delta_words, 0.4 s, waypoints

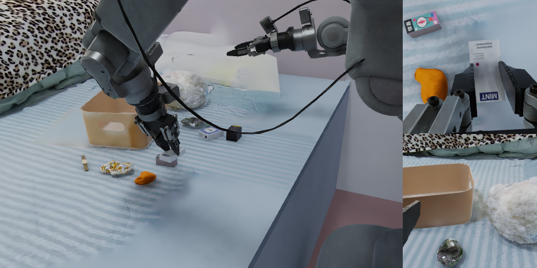R 87 270 1258, -93 25 28, 29 1 96, 100. L -66 402 847, 27 88 40, 85 -2 -53, 22. Camera 499, 0 39 92, 100 0 0

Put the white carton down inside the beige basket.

L left 60 up 60 away 70 tipaway 1 ccw 25 close 22
